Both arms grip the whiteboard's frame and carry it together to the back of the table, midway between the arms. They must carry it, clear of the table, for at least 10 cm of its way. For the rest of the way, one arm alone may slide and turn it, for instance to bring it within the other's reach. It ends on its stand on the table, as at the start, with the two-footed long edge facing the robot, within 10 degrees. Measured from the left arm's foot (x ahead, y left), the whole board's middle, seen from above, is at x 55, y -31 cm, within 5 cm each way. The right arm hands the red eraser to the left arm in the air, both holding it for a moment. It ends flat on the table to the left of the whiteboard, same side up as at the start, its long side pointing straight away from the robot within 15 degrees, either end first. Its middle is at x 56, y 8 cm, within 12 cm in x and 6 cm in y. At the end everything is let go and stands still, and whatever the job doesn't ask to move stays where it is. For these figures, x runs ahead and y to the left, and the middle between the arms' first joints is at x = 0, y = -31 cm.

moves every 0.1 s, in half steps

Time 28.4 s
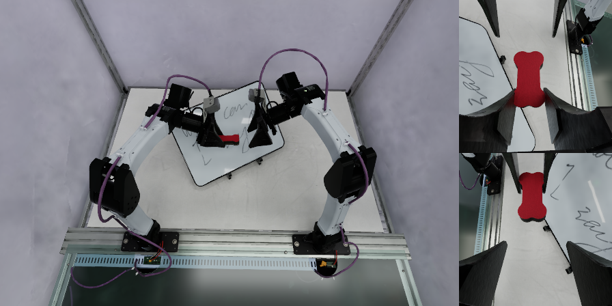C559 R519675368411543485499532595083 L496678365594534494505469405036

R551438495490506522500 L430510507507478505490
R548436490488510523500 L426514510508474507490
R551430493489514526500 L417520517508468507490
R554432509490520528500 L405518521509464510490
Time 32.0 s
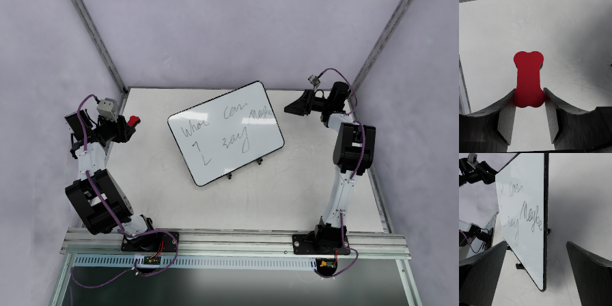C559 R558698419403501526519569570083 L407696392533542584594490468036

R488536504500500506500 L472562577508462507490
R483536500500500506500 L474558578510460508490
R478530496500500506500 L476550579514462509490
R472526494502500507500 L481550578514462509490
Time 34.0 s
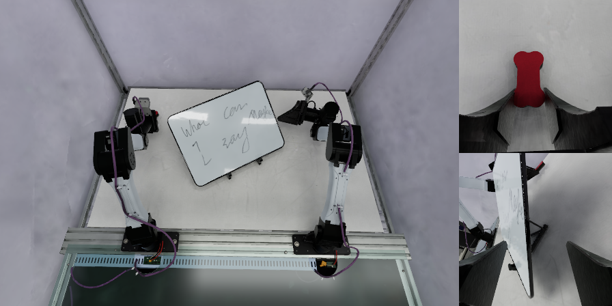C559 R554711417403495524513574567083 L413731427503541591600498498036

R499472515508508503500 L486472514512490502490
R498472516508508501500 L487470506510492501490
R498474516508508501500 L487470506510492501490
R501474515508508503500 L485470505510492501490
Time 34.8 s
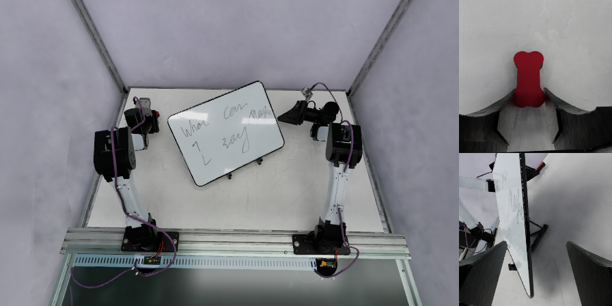C559 R554711417403495524513574566083 L413732427504541591600497497036

R501472515508508503500 L485470507512490502490
R501472515508508501500 L485470507511490504490
R499472515510508501500 L485470507511490504490
R499472515508508501500 L485470507512490502490
R499472515508508501500 L483470507512490502490
R499472515508508501500 L483470507512490502490
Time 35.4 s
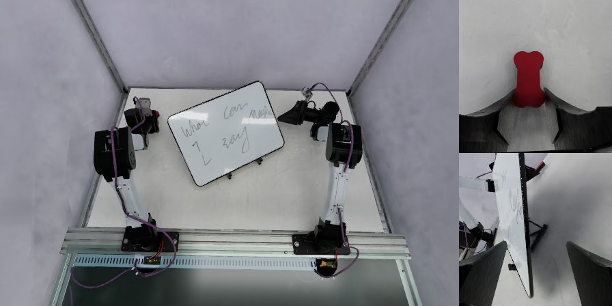C559 R554711417403495524513574566083 L413732427504541591600497497036

R499472515508508503500 L485470507512490502490
R499470515509508503500 L487470508511490504490
R499470515509508503500 L487470508511490504490
R499472515510508501500 L485470507512490502490
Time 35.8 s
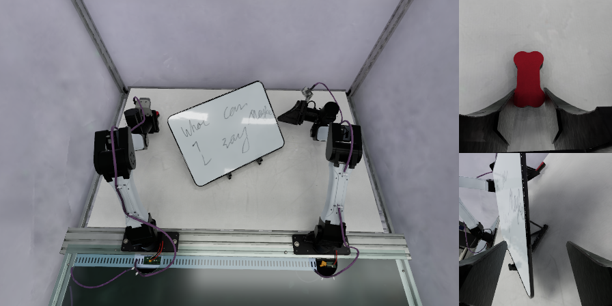C559 R554711417403495524513573567083 L414732427504541591600497497036

R500474517508508501500 L483470507512490502490
R500474517508508503500 L483470507512490502490
R500474517508508503500 L485470507511490504490
R498474516508508503500 L487470508511490504490
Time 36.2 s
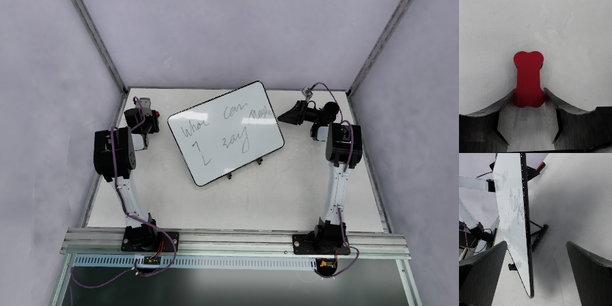C559 R554711417403495524513574567083 L414732427504541591600497497036

R498474516508508501500 L487470508512490502490
R500474517508508501500 L479480516514490503490
R500474517508508503500 L474490527516488503490
R499472515508508503500 L475498529518490504490
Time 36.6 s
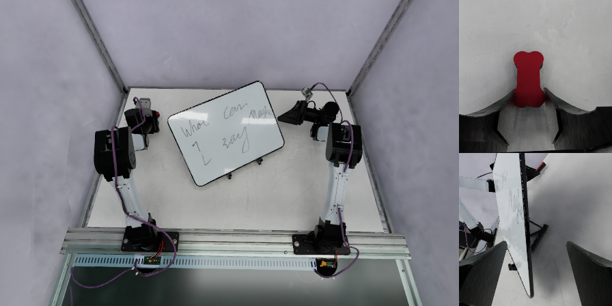C559 R554711417403495524513574566083 L414733427504541591600497497036

R499472515508508501500 L474502531518490504490
R498472516510508501500 L476494525518490504490
R499472515508508501500 L478500515514490503490
R499472515508508503500 L482502502508488503490
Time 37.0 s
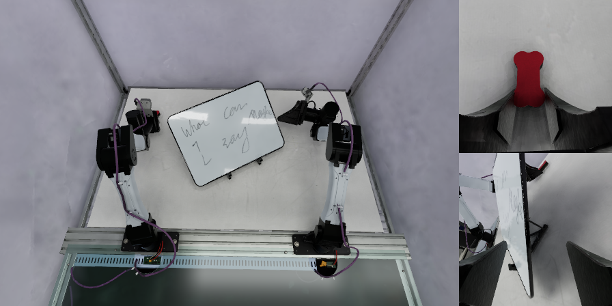C559 R554711417403495524513574566083 L413734430504537593600498496036

R499472515508508503500 L485504495502488501490
R499472515508508503500 L484506490500488500537
R501472515510508501500 L484506490500488500537
R499472515510508501500 L484506492500488500534
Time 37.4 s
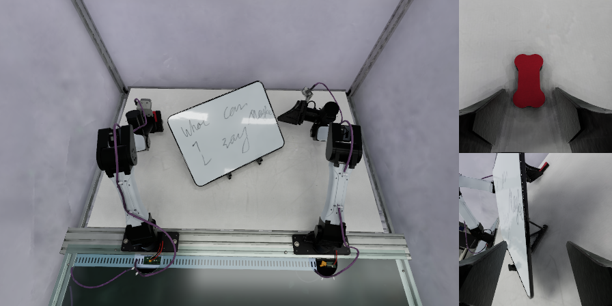C559 R554711418403495525513574566083 L413734431505536593600498496070

R499474515508508501500 L484506490499488502500
R500474513508506501500 L484506490499488502500
R500474513508506501500 L484506490499488502500
R500474511508506501500 L482506491498488499500
R500474511508506501500 L484496479497488501500
R500474511508506501500 L488488468496490501500
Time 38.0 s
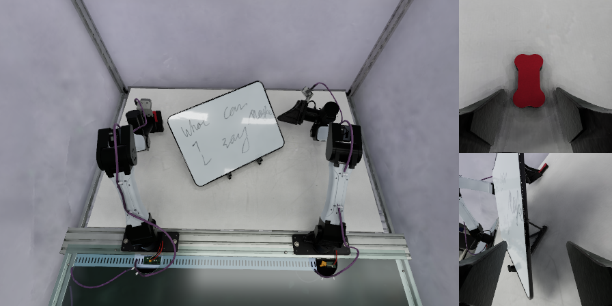C559 R554711418403495525514574566083 L413734430505536593600498496071

R499474510508506501500 L494472447494492494500
R499474510508506501500 L496456433493494489500
R499476510508504501500 L502440422497498478500
R499476508508504501500 L504422423503504469500
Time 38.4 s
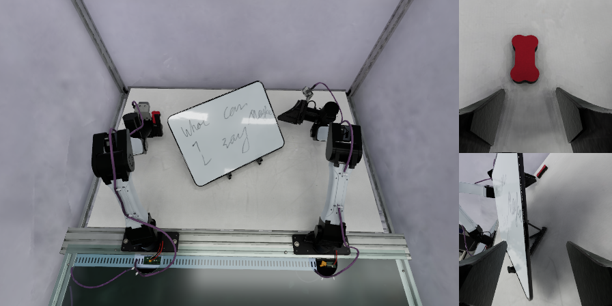C559 R554710418404495526514574566083 L414731421507542591600493496071

R500476506508504501500 L506422417508508460500
R500476506508504501500 L507430413509512457500
R500476506506502500500 L510448425507512462500
R498478506506502500500 L514456424505514463500
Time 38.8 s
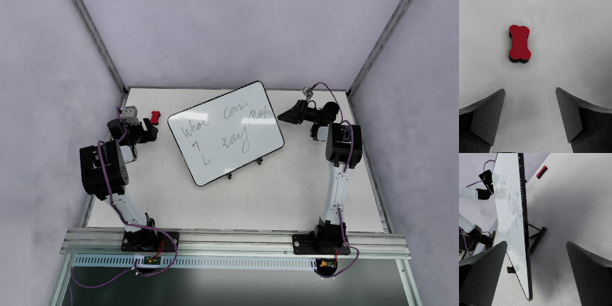C559 R554710418404494527514573567083 L414723409518538591596475491071

R498478506506502500500 L519454422505514463500
R498478506506502500500 L519454416505514463500
R500478506506502500500 L519450411507514462500
R500478506506502500500 L525450411507516462500
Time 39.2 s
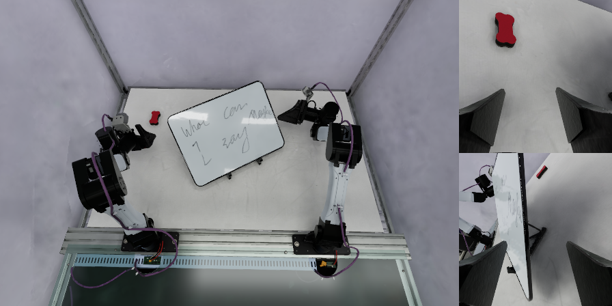C559 R554710418404494527514573567083 L415718396530533590590459485071

R498478506506502500500 L530456411505518463500
R498478506506502500500 L540458412505520463500
R498478506506502500500 L546460412505520463500
R500478506506502500500 L549466416502520465500
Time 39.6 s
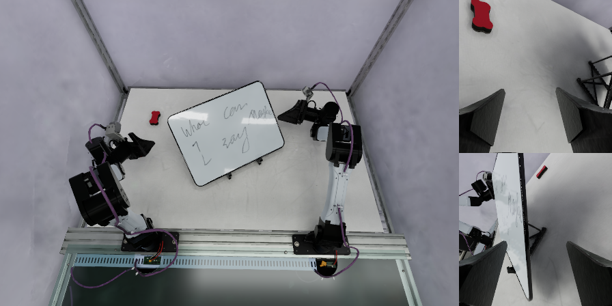C559 R554710418404494527514573567083 L419712384542525587580445477071

R500478506506502500500 L560466422502522465500
R500478506506502500500 L566462428504522465500
R498478506506502500500 L562468439502520471500
R498478506506502500500 L569466450504522476500
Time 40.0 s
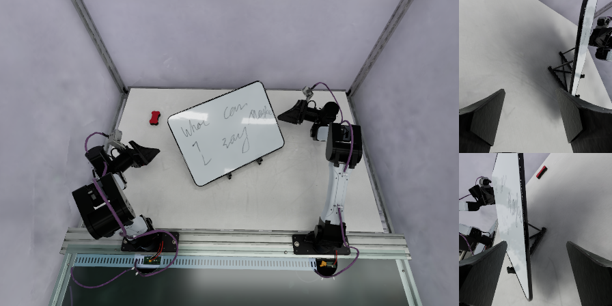C559 R554710419404494527514573567083 L428708374555517582567433469071

R498478506506502500500 L572464464507522481500
R499478504506502500500 L577468470506524483500
R499478504 L561474477507518487500
R499480504 L550478486504512489500
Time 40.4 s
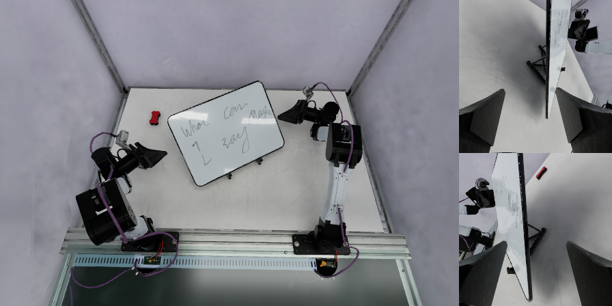C559 R554710419404494527514573567083 L437705370565512576557428462071

R499480504 L542482489501506490500
R499480504 L546484491499506491500
R499480504 L536486494501504492500
R499480504 L526488499500498494500
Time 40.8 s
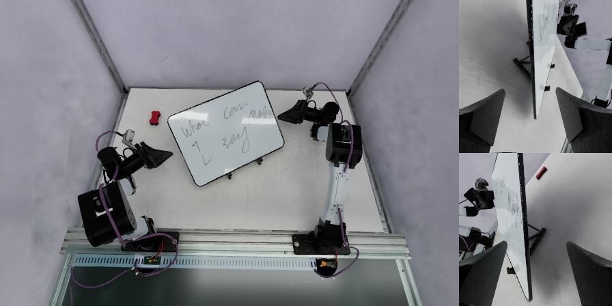C559 R554710419404494527515573567083 L444703368570509571551424459071

R499478504 L519492500499496496500
R499480504 L516496503499494496500
R499480502 L504500506501492498500
R499482502 L494504511500488500500
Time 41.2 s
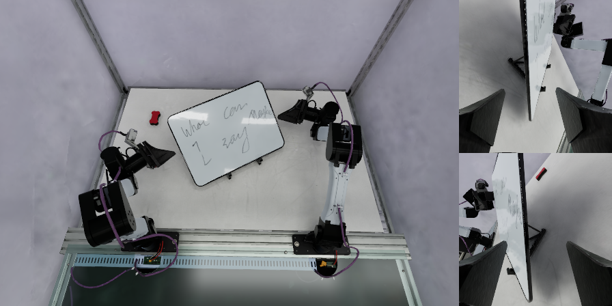C559 R554710419404494528515573567083 L446702368571509570549423460071

R499482502 L487508512497486501500
R499482502 L487510512496486501500
R499482502 L488508511496488501500
R499482502 L490508509498490499500
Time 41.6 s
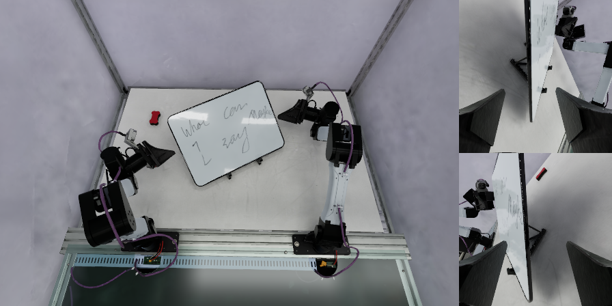C559 R554709419404494528515573567083 L445703369569509571550422462071

R499484502 L490506509498490499500
R499488502 L493504508500492500500
R499496502 L493502508501492503500
L493500508501492503500
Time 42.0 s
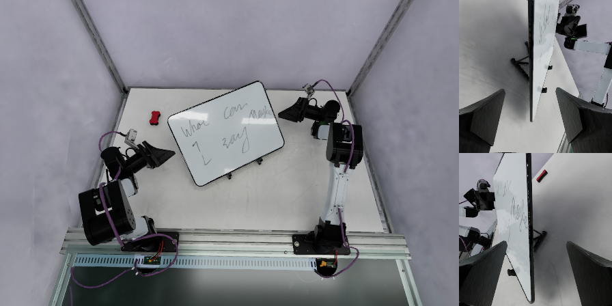C559 R554707419404493528515571569083 L445704369569510571550422463071

R498506499 L493500508502492501500
R498506499 L493500508502492501500
R498506499 L493500508501492503500
R498506499 L493500508501492503500
R498506499 L493500508502492501500
R498506499 L491498507501492503500
R498506499 L493498508503492503500
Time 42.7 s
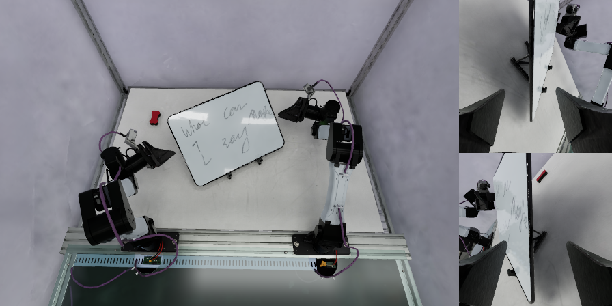C559 R554707419404493528515571569083 L445704369569510571549421463071

R498506499 L493498508503492503500
R498506499 L493498508503492503500
R498504499 L490498509503492503500
R473498505497498503500 L506496530507492498500
R445490512494498506500 L522494550511492493500
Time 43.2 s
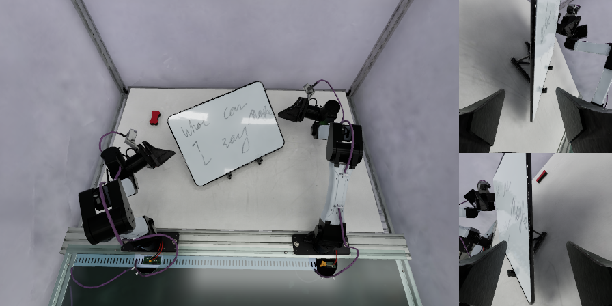C559 R553706420404493528515571569083 L446705370569510571549421464071

R421490519490498509500 L542486568515496488500
R408498520488498511500 L553470576522498485500
R439512516484500509500 L532452565527494490500
R452522517480500508500 L525444562531494490500
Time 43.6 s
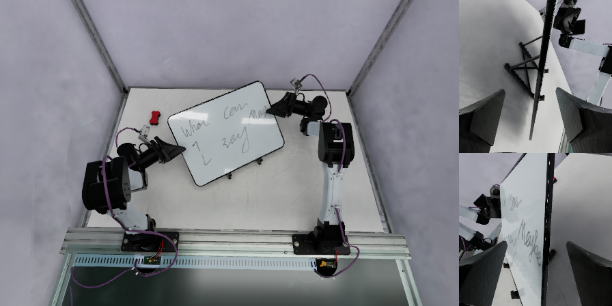C559 R540701421404489524510570571083 L455707377574506568541417462071

R460530518478500507500 L525446556529494489500
R478532507484498503500 L521462535520498490500
R493536495488496498500 L513474511512500496500
R503540491489496496460 L497472501511496498460
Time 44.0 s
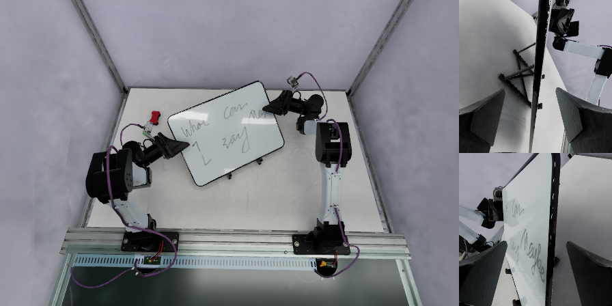C559 R536699422404487524508570570078 L458706380575500566537417458066

R506540494488496498460 L495474502511496500460
R506540494489496496460 L497474503511494500460
R506540494491496497460 L497474503511494500466
R506540494491496497460 L497474503511494500471
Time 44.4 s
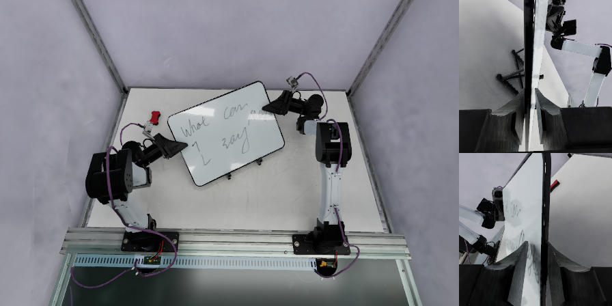C559 R536700422404488524508572568022 L459705379576499565537418456012

R507538492491496497476 L494482506509492499487
R506534494499498497481 L493484508505492498489
R505532493501498498481 L493484508505490498489
R504532495501498498481 L493484508505490498489
R505512493 L492472510505492498490
R504494495 L492458510503490497490
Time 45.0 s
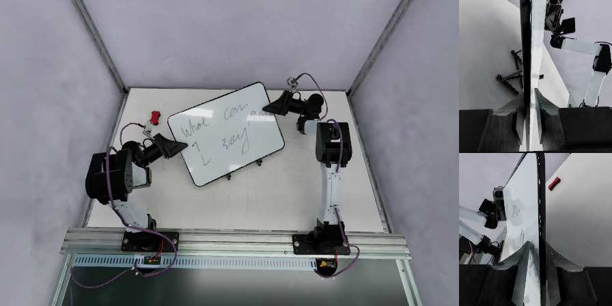C559 R537700422403489524508575566020 L459705379577499564537419455012

R504468495 L492430512505490498490
R505440498 L493404513507492498490
R508412501510502497490 L493386519509492499490
R511384504520504497490 L495376526513494500491
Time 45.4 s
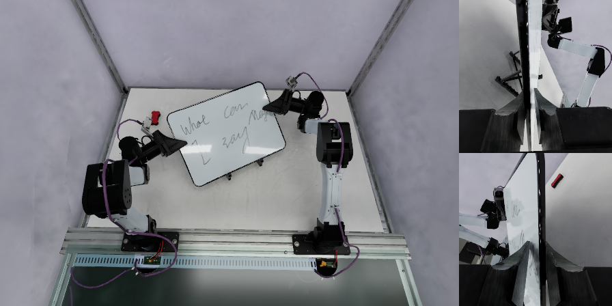C559 R537697422403491524507580559020 L459698378577502563535416459010

R526388522524516498490 L500400549511504500491
R541404540526526499490 L505430570505514498491
R547438547522530497490 L506460589503518497491
R546462550520532497490 L510480597501520496491
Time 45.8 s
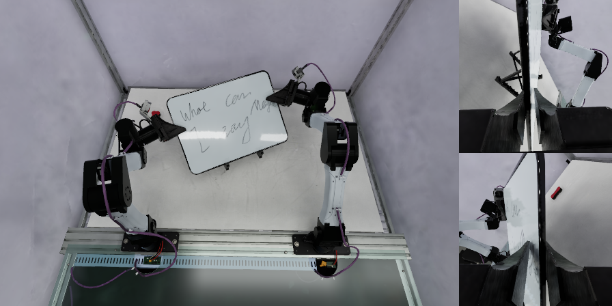C559 R540688425406491531512580559020 L459690388582501557531416455010

R541466545520528497490 L512484585499518496491
R540460542523530495490 L513478583503516497491
R540454542525530494490 L513474583505518498491
R538452541525528494490 L513470583505516498491
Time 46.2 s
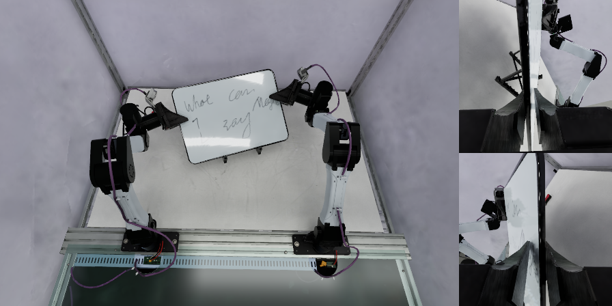C559 R544690430409493541519581556019 L460692402588501548526415454010

R540450542525530494490 L516468586508518496491
R541450540526530492490 L518468585508518496491
R539448539528530493490 L517466583508516496491
R539446539528530493490 L519464583509516499491
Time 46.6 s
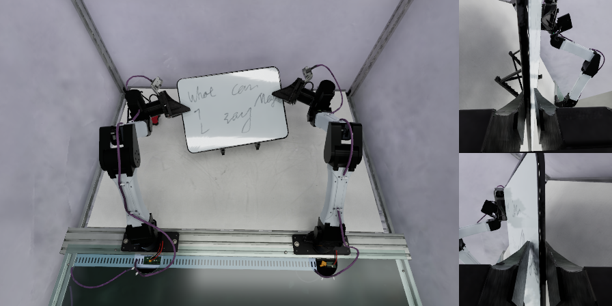C559 R547691435414494550525581553019 L461693415592500538519414452010

R540446538526530492490 L520462586509516499491
R540448538526530492490 L520462581507516498491
R540450538525530490490 L524464583507516498491
R540454538525530490490 L524466583507516498491
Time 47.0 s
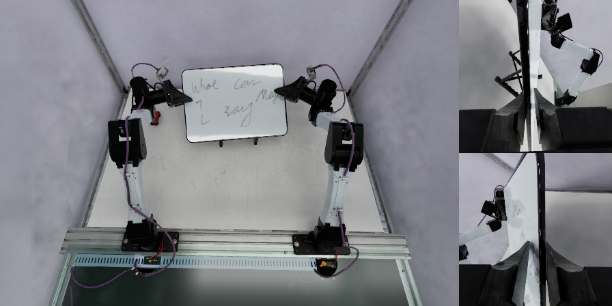C559 R550691439419494559531581550019 L462694428596499528514414450010

R538452535525528490490 L523464578507514498491
R537476532525526490490 L523474572507514498491
R536498530523526489490 L524482564506512500491
R532524524525522490490 L520496545513508500491
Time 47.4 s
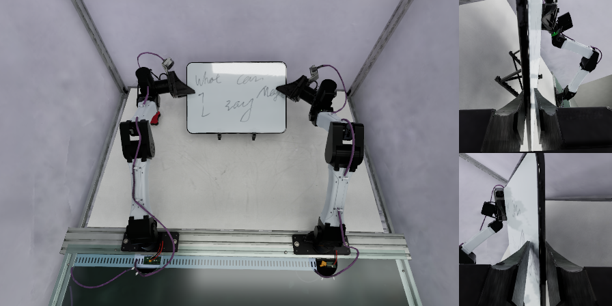C559 R553692443425495566537580548019 L464696440598498519509414449010

R527554518525516490490 L517512525517504500491
R525554513524512492490 L514508509515500499491
R522556514524510492490 L511516504515498499490
R522552510524510492490 L513520500515498499490
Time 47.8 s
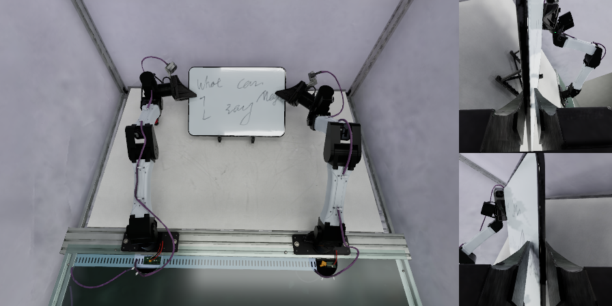C559 R553699443426495567538579548019 L464704442598498518508415448010

R522546510524510492490 L513514498515496499490
R522550510522510491490 L511518500513496500490
R522552510518510492490 L513522500509496499490
R522558510515512493490 L513526500506498500491
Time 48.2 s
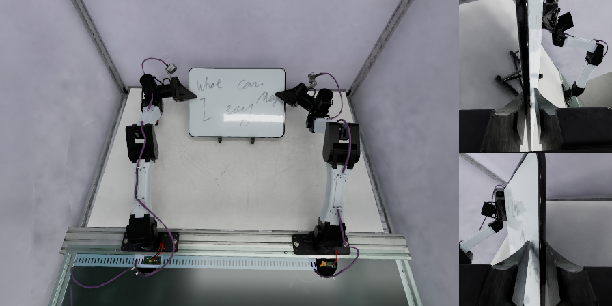C559 R553700443426491567537577552019 L464705442598497518508417444010

R508546503512504491490 L502510511507490498491
R495534496507498492490 L494494523507484498491
R497534497505498491540 L494496523505486498540
R503534499505500491540 L496496522505486498540
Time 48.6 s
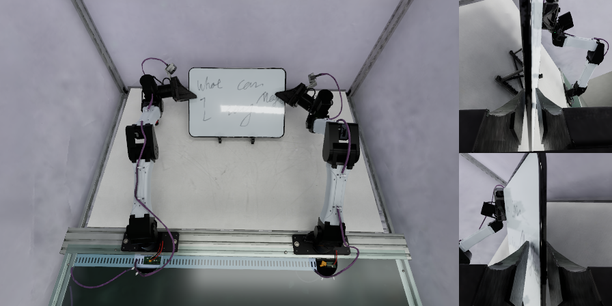C559 R553700443426490566538575554038 L464705442598497518508418443030

R503536499505500493540 L499496521503486497540
R503534499502500494515 L499496521503486497510
R501534498499500496511 L500496519503486497506
R501534496499498496506 L500496519503488499500
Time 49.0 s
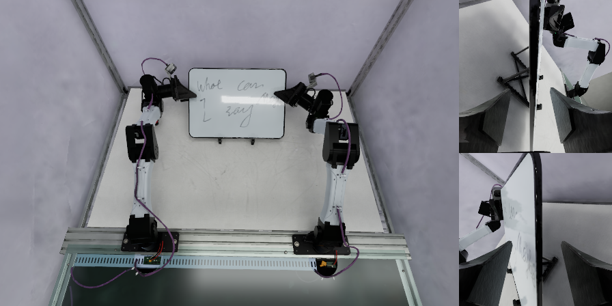C559 R553700443426490567539574555069 L464705442598497519509419442055

R501534496 L500496519501488498500
R501534496 L498494518501488498500
R499534496 L498490516501488496500
R524528494499502497500 L475484517503484497500
